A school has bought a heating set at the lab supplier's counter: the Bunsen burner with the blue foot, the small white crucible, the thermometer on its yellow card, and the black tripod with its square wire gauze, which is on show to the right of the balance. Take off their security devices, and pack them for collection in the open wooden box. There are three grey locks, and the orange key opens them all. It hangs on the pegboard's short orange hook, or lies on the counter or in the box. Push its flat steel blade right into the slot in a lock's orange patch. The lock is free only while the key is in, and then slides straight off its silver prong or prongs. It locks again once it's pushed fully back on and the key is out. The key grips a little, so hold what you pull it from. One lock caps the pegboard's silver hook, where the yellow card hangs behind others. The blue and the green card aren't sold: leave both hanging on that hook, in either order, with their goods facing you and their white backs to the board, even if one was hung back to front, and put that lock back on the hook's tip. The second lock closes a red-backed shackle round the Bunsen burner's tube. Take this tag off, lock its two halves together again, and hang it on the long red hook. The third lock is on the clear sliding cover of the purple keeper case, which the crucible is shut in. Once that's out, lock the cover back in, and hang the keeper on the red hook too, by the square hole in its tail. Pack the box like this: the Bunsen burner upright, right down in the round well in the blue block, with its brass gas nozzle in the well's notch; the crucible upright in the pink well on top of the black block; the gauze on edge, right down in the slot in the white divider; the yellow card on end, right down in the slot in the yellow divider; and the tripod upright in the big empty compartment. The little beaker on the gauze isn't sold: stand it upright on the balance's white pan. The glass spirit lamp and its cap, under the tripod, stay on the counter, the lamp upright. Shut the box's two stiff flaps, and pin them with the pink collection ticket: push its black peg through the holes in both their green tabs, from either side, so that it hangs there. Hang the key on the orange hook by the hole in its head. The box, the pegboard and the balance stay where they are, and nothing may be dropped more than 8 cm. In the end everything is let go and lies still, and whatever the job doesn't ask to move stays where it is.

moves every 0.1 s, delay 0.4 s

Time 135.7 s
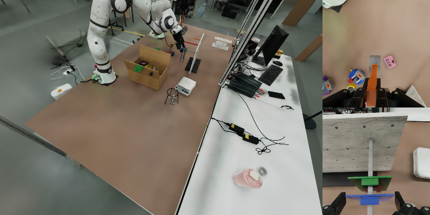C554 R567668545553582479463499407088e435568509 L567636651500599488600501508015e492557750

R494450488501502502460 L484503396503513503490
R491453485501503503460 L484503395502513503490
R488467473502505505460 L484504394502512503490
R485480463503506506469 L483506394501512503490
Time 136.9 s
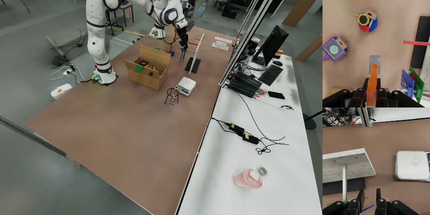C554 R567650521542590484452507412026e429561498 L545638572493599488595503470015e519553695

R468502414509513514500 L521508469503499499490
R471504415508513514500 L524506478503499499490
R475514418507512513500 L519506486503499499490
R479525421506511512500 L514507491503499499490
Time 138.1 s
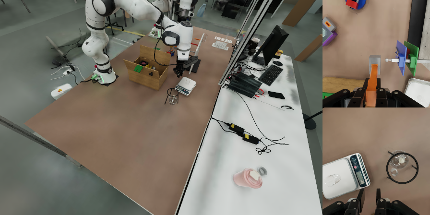C554 R548665443506600498423503436026e432563476 L547643548492599489593504465015e527567671

R501513497
R501505498 L498498501
R501500498 L498498501
R500499498 L499499502
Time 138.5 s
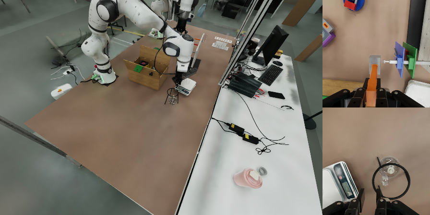C554 R546676433501600500420501440026e438568472 L549645547492599491593504464015e528568669

R500499498 L499500502
L500500502
L500500502
R498500499 L500500502
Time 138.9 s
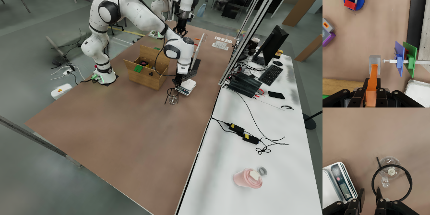C554 R546679433500600501420500440026e440570471 L548645547492599491593504465015e528569669

R498500500 L500500502
R498500501 L500500502
L500500502
L500500502
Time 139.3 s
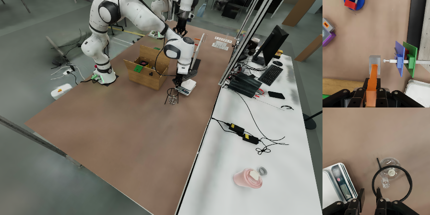C554 R547678432500600501420500440026e440570471 L548645547492599491594504465015e528569669

L500500502
L500500502
L500500502
L499500502
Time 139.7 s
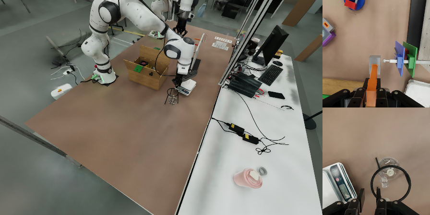C554 R546678432499600501420500440026e440570471 L548645547492599491594504465015e528569669

hold
hold
hold
hold
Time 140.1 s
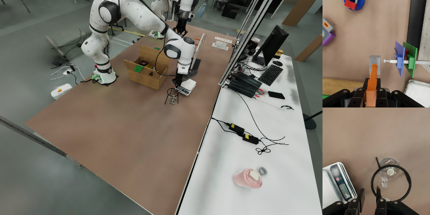C554 R546678432499600500420499440026e440570472 L548645547492599491594504465015e528569669

hold
hold
hold
R500507501500498500500 L502501497
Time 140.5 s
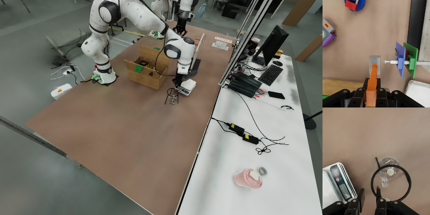C554 R546678432499600500420499441026e440570471 L548645548492599491594504465015e528568670

R499514501500496500500 L504501495
R499521502500495500500 L504501495
R500526501500494499500 L503501494
R501527500499495498500 L502501494
R501526500499495498500 L502501494
R501522500500496498500 L502501494
R501519501500496498500 L502501494
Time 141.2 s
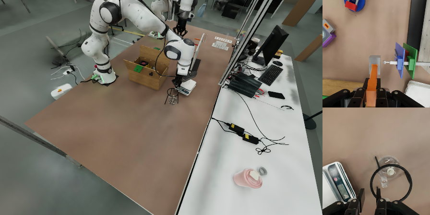C554 R546681433498600501420499440026e441571471 L549645548492599491594504465015e528568670

R501512500500496498500 L502501494
R501507501500496497500 L502501494
R501503501500496497500 L501501494
R500502501500496497500 L501501496
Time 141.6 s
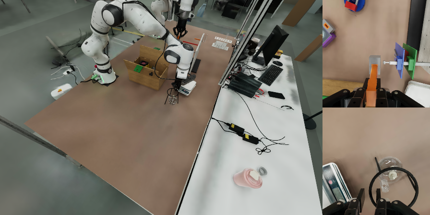C554 R546688433497600500421498439026e443573471 L549645548492599491594504465015e528568670

R500502501500497498474 L500501497
R499502501500497498474
R499501501500497498476
R498500500500498499486
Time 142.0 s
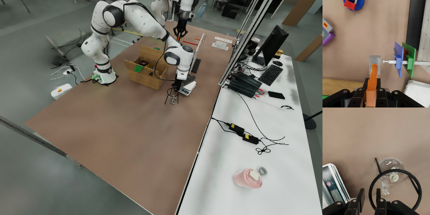C554 R546691433497600500421498439026e444574471 L549645547492599491594504465015e529569669

R498499500500499499492 L499499502
R497499499500499499492 L499500502
R497499499500499500492 L499500502
R498499500 L500500502
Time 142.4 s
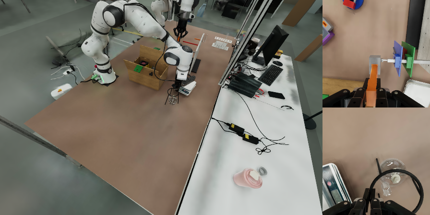C554 R547691433499600500422499437009e444574471 L550645546492599490594504465015e529569668

R498499500 L500500502
R498499500 L500500502
R498499500 L500500502
hold
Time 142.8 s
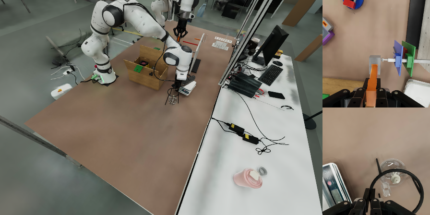C554 R546691433500600500423500437009e444574470 L549645546492599490594504465015e529569668

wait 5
R499491499
R500483499
R500464499
R501448499
R502433499
R503425499
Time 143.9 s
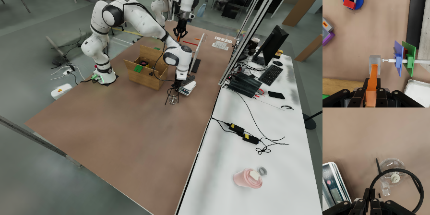C554 R546691433499600500423499436008e443573470 L549645546492599491594504465015e529569668

R504420501 Le494498500
R505419503 Le494498500
R506417512 L498499501
R508415520500500499492 L496498500
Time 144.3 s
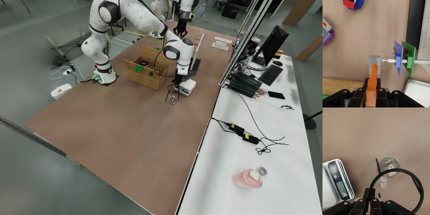C554 R545678433499600500423499436008e439569472 L549645546492599491594504465015e529569668

R505418532 L498499500
R501422540500500500492
R492435550499499500492
R485446557
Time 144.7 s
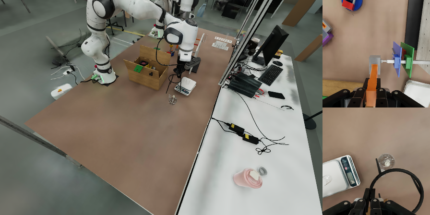C554 R544653435499600500424499435008e433564474 L550645546493599491594503465015e527569668

R476465564499499500492
R467479568499499500492
R455501571499499500492
R446515572499499500492
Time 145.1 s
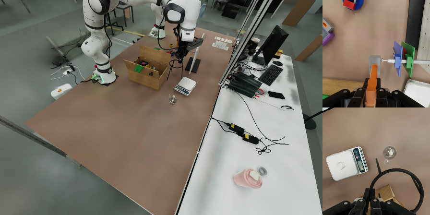C554 R543631447500600501426500432008e426560477 L550645546492599491594504465015e527569668

R443532568499499499492
R443542564
R449548554500500497492
R455548546501501497492
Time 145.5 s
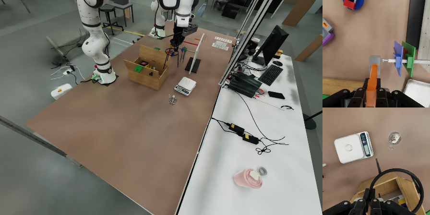C554 R533624468498600501429499429008e415554483 L549645546492599491594504465015e527569668

R468546533502502496492
R479543525502503496492
R491534516503503496492 Le494499499
R500525512504504496492 Le494499499
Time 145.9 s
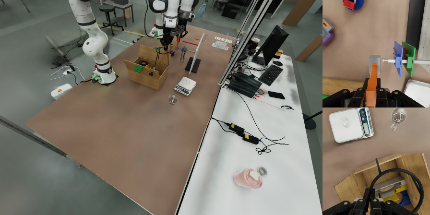C554 R517636487496600498432496427008e401550489 L549645546492599491594504465015e527569668

R506512509504504496492
R509501509504504496492
R510495509504504497492
R510493509504504497492
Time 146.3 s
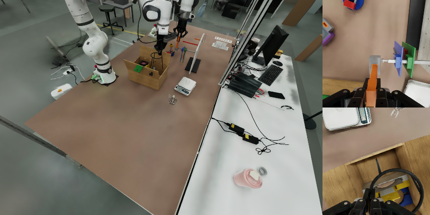C554 R508651493496600496433495426008e394550490 L549645546492599491594505465015e527569668

R510493510504504497492
R510493509504504497492
R509493508503503497492
R507495506502502498492
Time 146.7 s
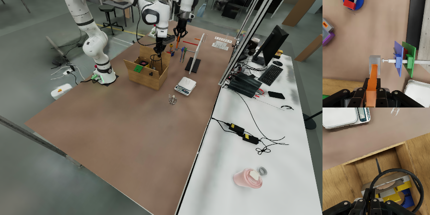C554 R507654493497600496433495426008e394550491 L549645546492599491594504465015e526569668

R505496504
R503498502
R502500500
hold
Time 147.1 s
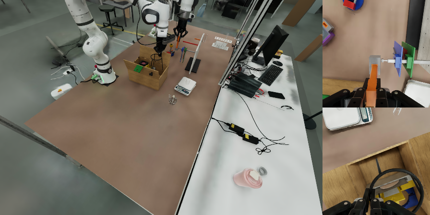C554 R509653494499600499431499428008e394550491 L549645546492599491594504465015e526569668

hold
hold
hold
hold
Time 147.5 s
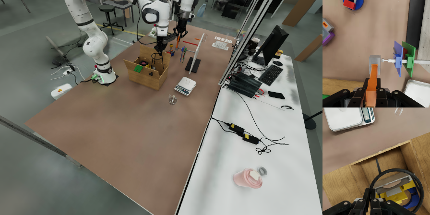C554 R510652495500600500430500428008e394550491 L549645546492599491594504465015e526569668

hold
hold
hold
hold
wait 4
